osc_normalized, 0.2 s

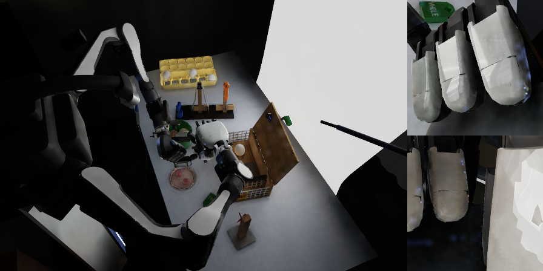R 324 -12 161, -58 40 -71, -17 -91 -38, 12, tips 34 90 67, 35 52 72, 22 72 5, 35 72 -11, 51 70 -24. L 322 6 126, 87 -40 -29, -49 -79 -37, 33, tips 37 -100 72, 37 -41 74, 19 -71 12, 34 -70 -2, 41 -78 -26. Camera 122 -570 1023, 22 56 -80, 93 -37 0

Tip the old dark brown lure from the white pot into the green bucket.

[-0.004, -0.012, 0.022, -0.007, 0.021, -0.047, 1.00, 0.000, 0.000, 0.000, 0.000, 0.000, 0.000, 0.000, 0.000, 0.000, 0.000, 0.000, 0.000, 0.000, 0.000, 0.000, 0.004, 0.001, 0.000, 0.000, 0.000, 0.000, 0.68, 0.000, 0.000, 0.000, 0.000, 0.000, 0.000, 0.000, 0.000, 0.000, 0.000, 0.000, 0.000, 0.000, 0.000, 0.000]
